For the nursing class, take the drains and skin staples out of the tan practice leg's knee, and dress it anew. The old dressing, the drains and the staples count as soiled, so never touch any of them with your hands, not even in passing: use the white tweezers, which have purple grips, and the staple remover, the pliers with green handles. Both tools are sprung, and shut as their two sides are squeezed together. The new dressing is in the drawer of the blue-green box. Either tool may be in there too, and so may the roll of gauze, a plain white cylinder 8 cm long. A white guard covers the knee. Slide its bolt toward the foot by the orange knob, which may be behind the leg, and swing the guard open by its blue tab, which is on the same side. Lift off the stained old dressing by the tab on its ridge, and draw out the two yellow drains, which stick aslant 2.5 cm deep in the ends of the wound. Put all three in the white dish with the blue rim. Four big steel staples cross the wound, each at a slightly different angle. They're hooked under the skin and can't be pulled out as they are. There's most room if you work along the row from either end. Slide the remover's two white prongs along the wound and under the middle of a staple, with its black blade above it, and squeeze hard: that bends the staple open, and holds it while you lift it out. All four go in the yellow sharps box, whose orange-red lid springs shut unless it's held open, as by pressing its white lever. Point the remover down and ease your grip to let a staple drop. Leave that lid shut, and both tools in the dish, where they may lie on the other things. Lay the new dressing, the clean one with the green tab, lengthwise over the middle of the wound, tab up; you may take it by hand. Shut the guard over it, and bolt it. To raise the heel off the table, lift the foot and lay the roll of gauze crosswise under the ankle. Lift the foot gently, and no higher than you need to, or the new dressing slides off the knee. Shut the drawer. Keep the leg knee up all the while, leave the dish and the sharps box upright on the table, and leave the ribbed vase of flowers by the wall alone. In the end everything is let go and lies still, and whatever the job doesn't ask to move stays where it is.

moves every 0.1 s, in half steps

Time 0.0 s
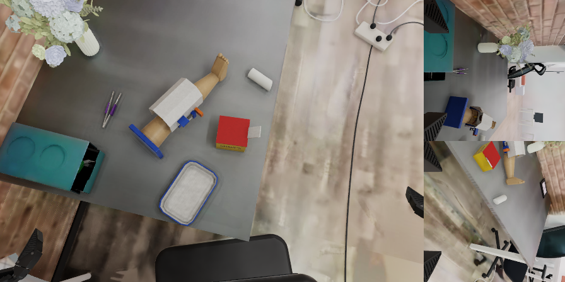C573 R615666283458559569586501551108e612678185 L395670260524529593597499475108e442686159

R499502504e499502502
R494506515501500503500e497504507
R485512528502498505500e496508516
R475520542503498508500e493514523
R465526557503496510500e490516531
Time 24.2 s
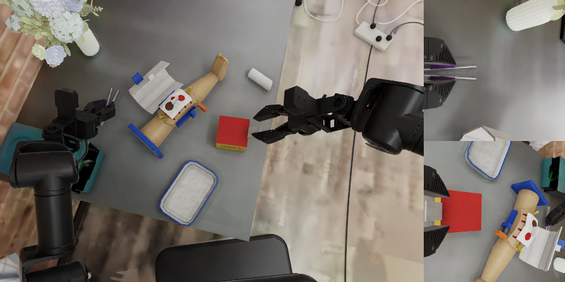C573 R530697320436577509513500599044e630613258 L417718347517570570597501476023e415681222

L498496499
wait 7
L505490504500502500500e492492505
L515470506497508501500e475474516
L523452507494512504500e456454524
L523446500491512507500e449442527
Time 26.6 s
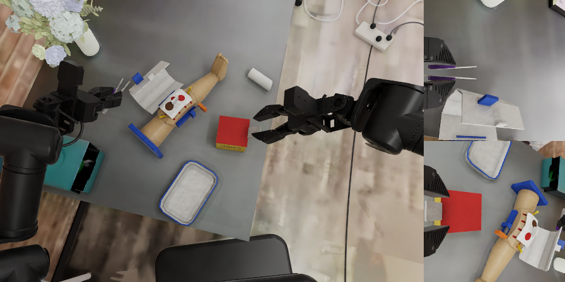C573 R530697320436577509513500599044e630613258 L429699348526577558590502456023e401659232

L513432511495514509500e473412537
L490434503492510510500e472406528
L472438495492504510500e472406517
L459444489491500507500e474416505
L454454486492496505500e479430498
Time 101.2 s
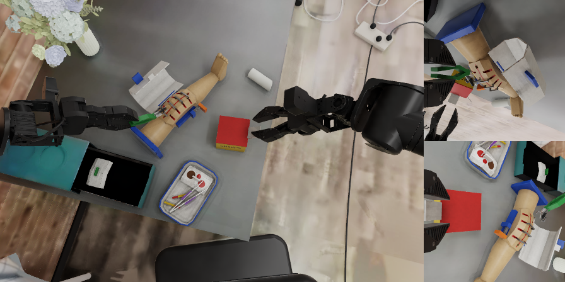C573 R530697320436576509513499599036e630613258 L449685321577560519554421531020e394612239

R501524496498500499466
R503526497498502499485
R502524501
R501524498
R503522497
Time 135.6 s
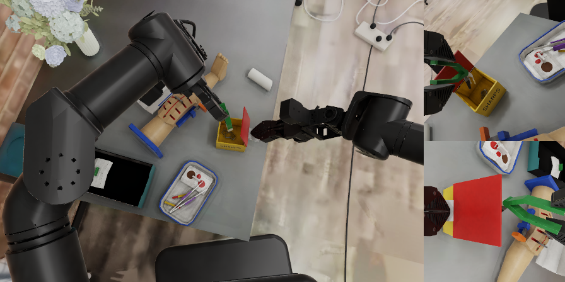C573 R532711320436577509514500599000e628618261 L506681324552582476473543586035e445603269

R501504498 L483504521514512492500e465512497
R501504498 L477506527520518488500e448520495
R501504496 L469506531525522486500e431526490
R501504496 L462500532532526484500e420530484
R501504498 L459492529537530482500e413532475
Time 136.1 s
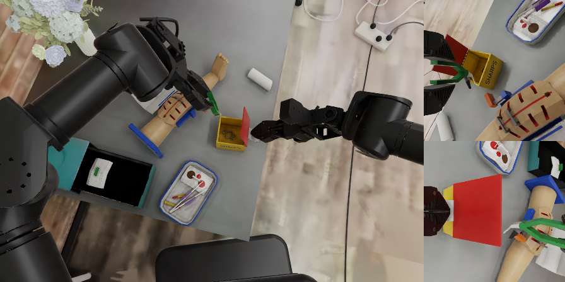C573 R532711320436577509514500599000e628618261 L498682332555582484491525596035e432608267

R501504498 L454486525543534484500e408536466
R501504496 L446480518546536488500e407538458
R501504496 L445474504547538490500e410538450
R501504498 L439470496547536495500e413536443
R501504498 L437470486548534499500e419534437
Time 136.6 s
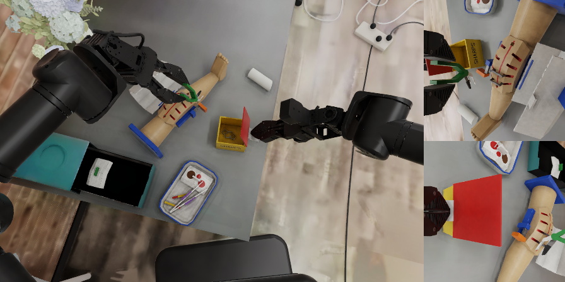C573 R532711320436577509514500599000e628618261 L481677337559581500524483596035e409616256

R501504496 L436472477545534505500e428530436
R501504496 L438478472539530509500e439524436
R501504498 L443482469534526511500e450520442
R501504498 L451486470528522511500e462514449
R501504496 L466490476521516508500e474510462
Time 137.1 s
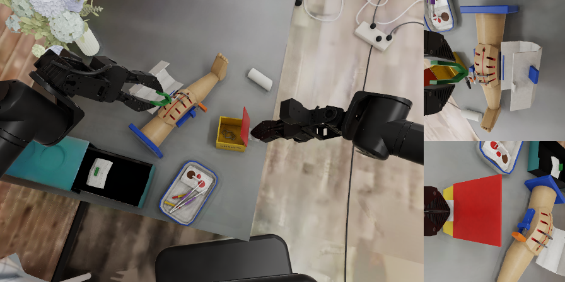C573 R532711320436577509514500599000e628618261 L464672330552584515550456575035e394622240

R501504496 L482494485511510504500e485506477
R501504498 L497498492504504501500e495504492
R501504498
R501504496
R501504496
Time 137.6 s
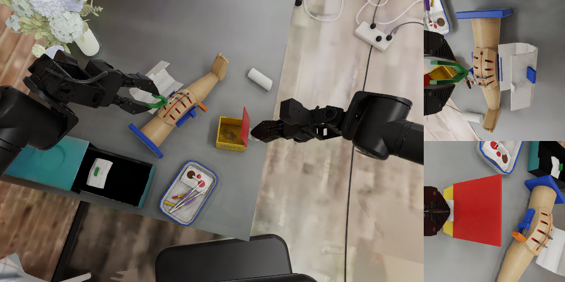C573 R532711320436577509514500599000e628618261 L462671329551584516553454572035e392623237

R501504498
R501504498
R501504496
R501504496
R501504498
R501504498
R501504496
R501504496
R501504498
R501504498
R501504496 L500510500
R501504496 L500524500
R501504498 L500532500500502500500
R501504498 L499534497
R501504496 L498532499
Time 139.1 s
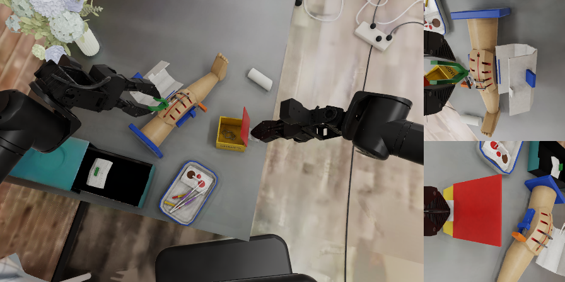C573 R532711320436577509514500599000e628618261 L462676329551584516553454571035e392624237

R501504496 L500522500
R501504498 L498522499e500492500
R501504498 L496526499e500490500
R501504496 L497522497
R501504496 L498514499
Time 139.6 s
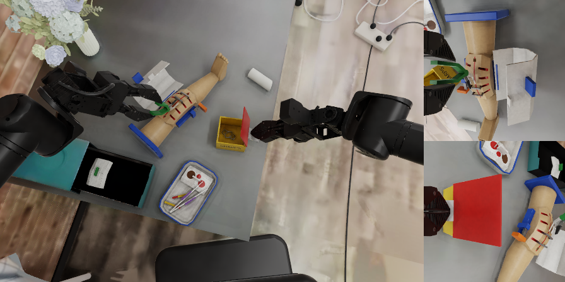C573 R532711320436577509514500599000e628618261 L462682328551584516554454571035e392624237

R501504498 L497506501
R501504498 L497506501
R501504496 L499506502
R501504496 L501506503
R501504498 L504506506e505486508
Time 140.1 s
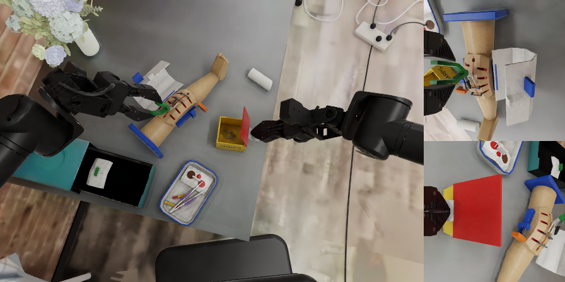C573 R532711320436577509514500599000e628618261 L462683329551584516553454571035e392624237

R501504498 L505506508e508484512
R501504496 L506502511
R501504496 L509502514
R501504498 L511502515
R501504498 L509502514
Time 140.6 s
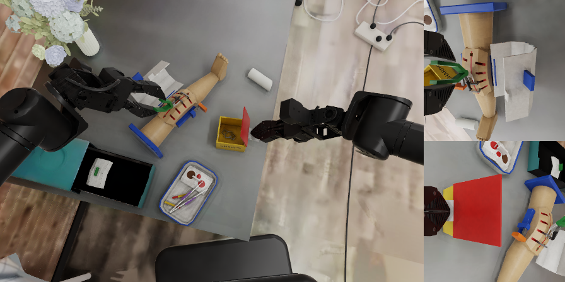C573 R532711320436577509514500599000e628618261 L464683332551584516554454571035e394622240

R501504496 L505502508
R501504496 L503500503
R501504498 L501500503500500500465e503486503
R501504498 L501500503500500500465e503486503
R501504496 L499500502500500500473
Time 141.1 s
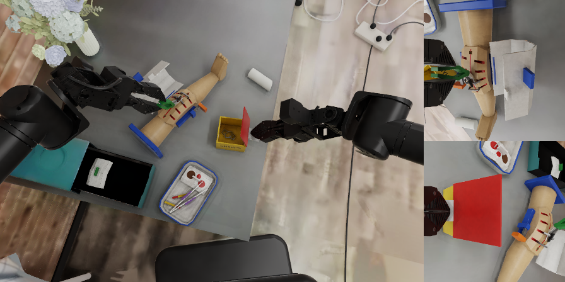C573 R532711320436577509514500599000e628618261 L465683332551584516554454571019e395621242

R501504496 L500500500500500500481
R501504498 L500500500500500500481
R501504498 L500500500500500500481
R501504496
R501504496
R501504498 L501494503
R501504498 L501490503
R501504496 L503480503
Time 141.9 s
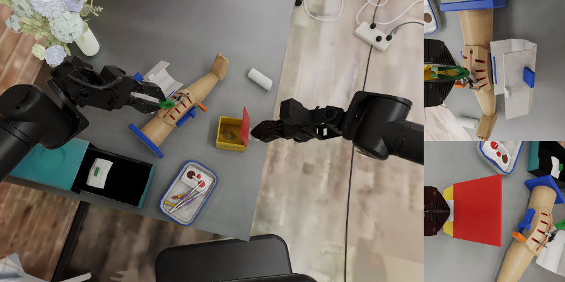C573 R532711320436577509514500599000e628618261 L465683332551584516554454571019e395620242

R501504496 L503472503
R501504498 L502466505
R501504498 L502466505
R501504496 L503466503
R501504496 L503466503e504478501
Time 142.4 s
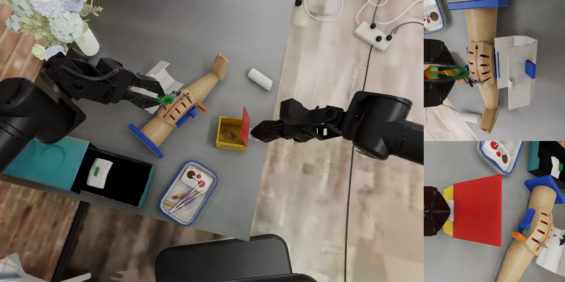C573 R532711320436577509514500599000e628618261 L465675333551584515553454571019e395618242

R501504498 L501466503e504476501
R501504498 L499470502
R501504496 L499470502
R501504496 L499482502
R501504498 L501490503
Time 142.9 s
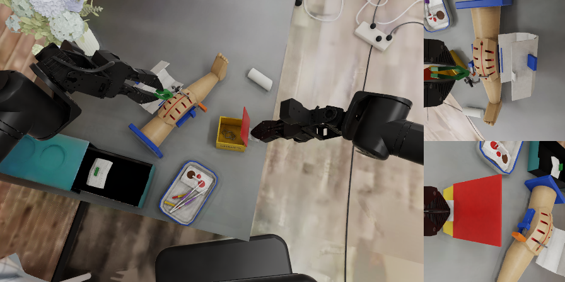C573 R532711320436577509514500599000e628618261 L466669333551584516554454571019e396614242

R501504498
R501504496
R501504496
R501504498
R501504498
R501504496
R501504496
R501504498
R501504498
R501504496
R501504496
R501504498 L504500501e501500503
R501504498 L512498507496496494490e506498507
R501504496 L526494510491492490490e512494513
R501504496 L534496517488486487490e516492519
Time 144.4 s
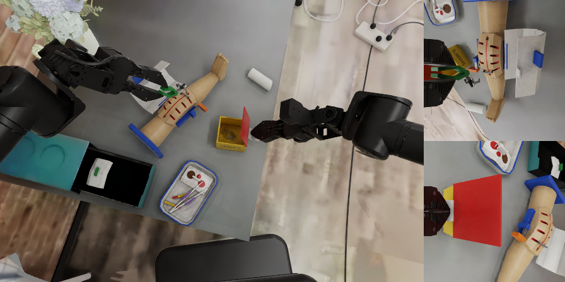C573 R532711320436577509514500599000e628618261 L469668334554583514550455574019e397613243

R501504498 L543496521485482483490e521490523
R501504498 L547498523479476481490e526488527
R501504496 L551500524477474482490e532484529
R501504496 L553504525472470483490e536482533
R501504498 L553510525470468484490e541482533
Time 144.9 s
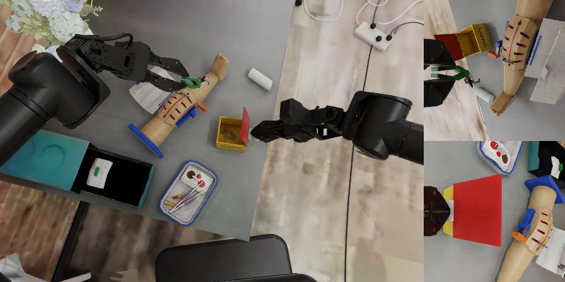C573 R532711320436577509514500599000e628618261 L484666340566574512521467592019e405609251

R501504498 L550518521467466485490e545480534
R501504496 L546526514465464491490e547478533
R501504496 L540532507464464494490e550478530
R501504498 L542534497461466496490e553478529
R501504498 L535540488461466502490e556478528
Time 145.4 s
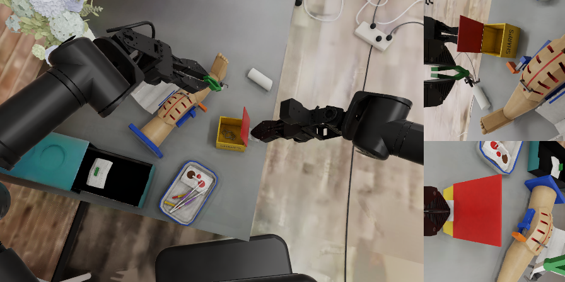C573 R532711320436577509514500599000e628618261 L497673341569572509488500599019e418604259

R501504496 L529540479461468506490e554478525
R501504496 L527538470463472507490e552480520
R501504498 L525536464465472508490e551482518
R501504498 L521534457466476510490e548482514
R501504496 L518526453468480511490e547484512
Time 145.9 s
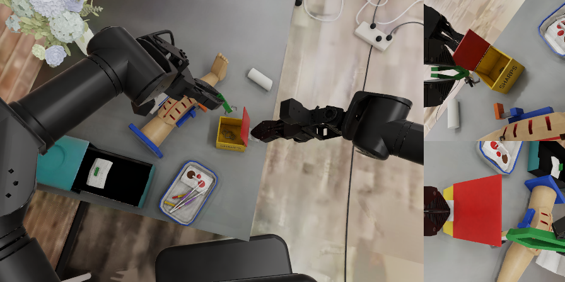C573 R532711320436577509514500599000e628618261 L505681332565576501465529589019e430599264

R501504498 L515522456472482511490e541488510
R501504498 L511516461477486510490e534490507
R501504496 L507512466482490508490e528492505
R501504496 L505508476487492506490e520494504
R501504498 L499506487492496505490e512496502
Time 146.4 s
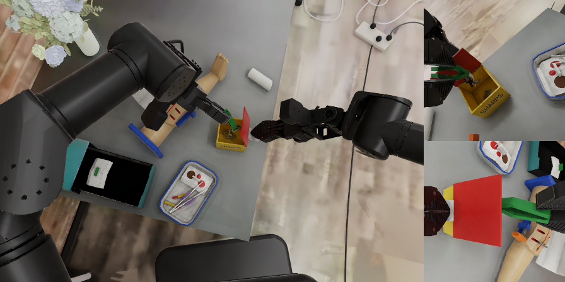C573 R532711320436577509514500599000e628618261 L509684322560580492453543577019e438597266

R501504498 L497504497e506500502
R501504496 L496504500
R501504496 L496504500
R501504498 L497504501
R501504498 L497504501
R501504496 L497504501
R501504496 L497502501
R501504498 L497502501
R501504498
R501504496
R501504496
R501504498
R501504498
R501504496
R501504496 L498502499502500501515
R501504498 L498502499502500501515
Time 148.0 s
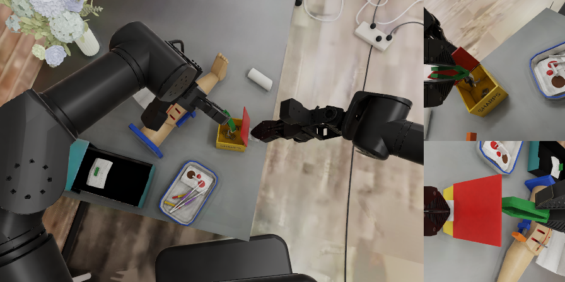C573 R532711320436577509514500599000e628618261 L508685322559581491452543576024e439597266

R501504498 L501500498500500500513
R501504496 L503498499500500500505
R501504496
R501504498
R501504498
R501504496
R501504496
R501504498
R501504498
R501504496
R501504496
R501504498
R501504498
R501504496
R501504496
R501504498
R501504498
R501504496
R501504496
R501504498 L497500507503500499500e498500499
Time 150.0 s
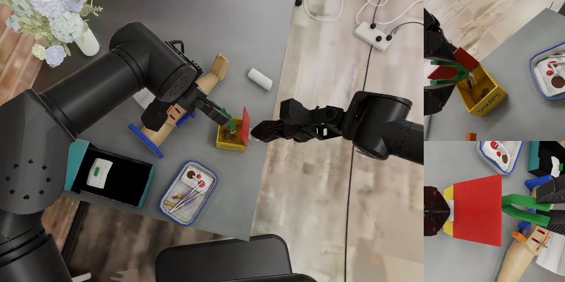C573 R532711320436577509514500599000e628618261 L508684322559581492452543577035e439597266

R501504498 L488498525511504500500e494498498
R501504496 L472498549521508502500e489496496
R501504496 L459494568531512503500e484492492
R501504498 L451486577536516506500e478488489
R501504498 L444478579540524507500e475486486
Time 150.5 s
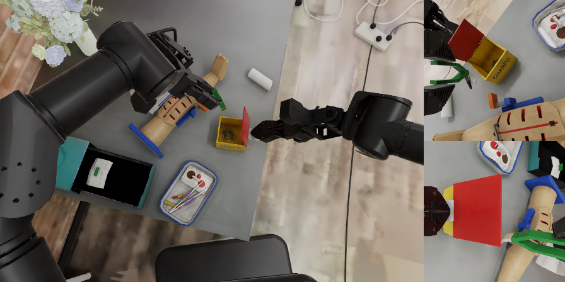C573 R532711320436577509514500599000e628618261 L501682337556582505462520590035e435595264

R501504496 L443472575544530508500e472484485
R501504496 L442472561542536512500e470484482
R501504498 L443470542539544515500e469484481
R501504498 L446474522537548516500e469484480
R501504496 L446482501530550518500e467484479
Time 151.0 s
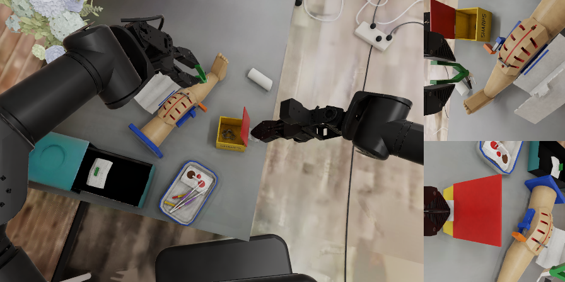C573 R532711320436577509514500599000e628618261 L488674349551585516500482598035e429591260

R501504496 L447494482522552521500e471486480
R501504498 L447502471517550522500e473488481
R501504498 L447508460513546522500e475488482
R501504496 L448512456507542520500e477490482
R501504496 L455514457504534517500e482494486
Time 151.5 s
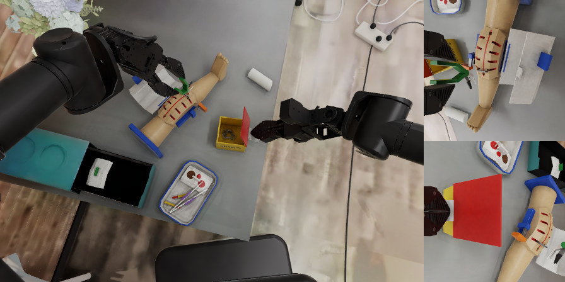C573 R532711320436577509514500599000e628618261 L477674341541591508542474587035e423588256

R501504498 L462514466501524513500e487496490
R501504498 L475510477499514508500e491498495
R501504496 L488504493499506504500e496500499
R501504496 L492502499
R501504498 L493502502
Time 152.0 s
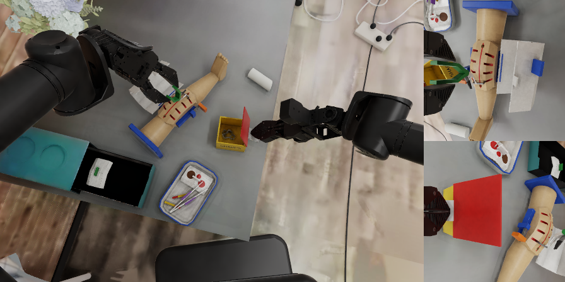C573 R532711320436577509514500599000e628618261 L473676336535593504554476581035e421588254

R501504498 L496504500
R501504496 L496504500
R501504496 L496502500
R501504498
R501504498
R501504496
R501504498
R501504498
R501504496
R501502496
R501504498
R501504498 L495510496
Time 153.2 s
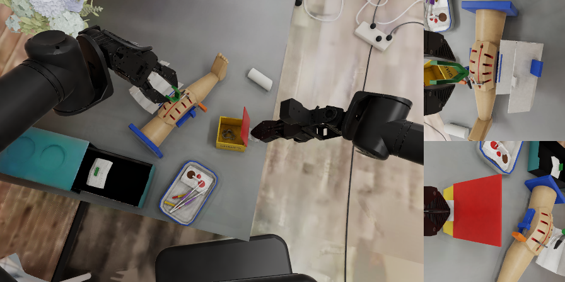C573 R532712320436577509514500599000e628618261 L472676336535594504554476581035e421588254

R501504498 L490520492
R501504496 L495518492
R501504496 L500512494
R501502498 L503508497
L501508496
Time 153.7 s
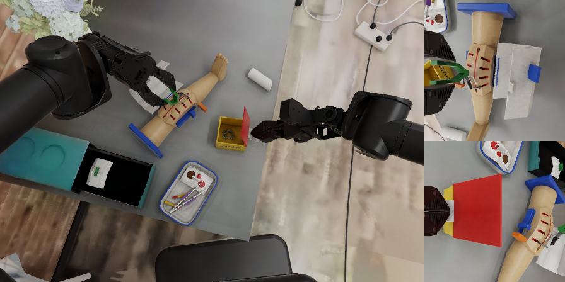C573 R532712320436577509514500599000e628618261 L471680335535594504554476581035e420589254

L501508498
L502506501
L504504501
L505504504
L508504507
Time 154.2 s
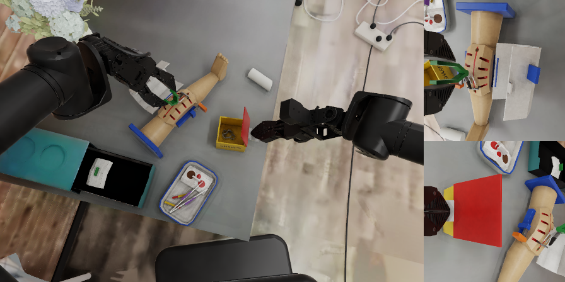C573 R532712320436577509514500599000e628618261 L471681336535594504554476581035e420589255

L511506511
L513506511
L515504512
L513504511
L510502508
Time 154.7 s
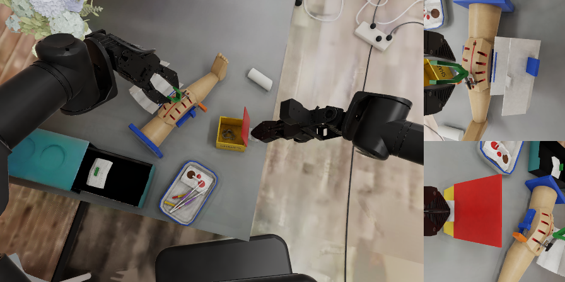C573 R532712320436577509514500599000e628618261 L472682339535594504554477581035e423591257

L509500505
L508498501500502500465
L506498500500502500465
L504498500500500500473
L504498501500500500481
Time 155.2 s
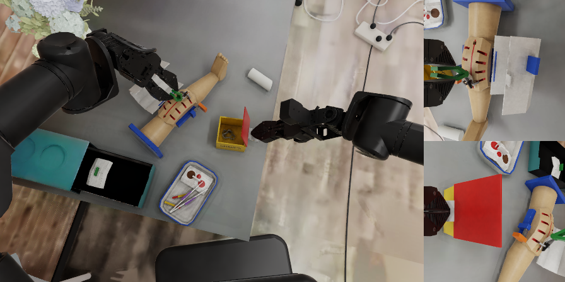C573 R532712320436577509514500599000e628618261 L473682339535594503554477581019e423592258

L504498501502500501481
L506498500502500501481
L506498500
L506498500
L506492502
L507488503
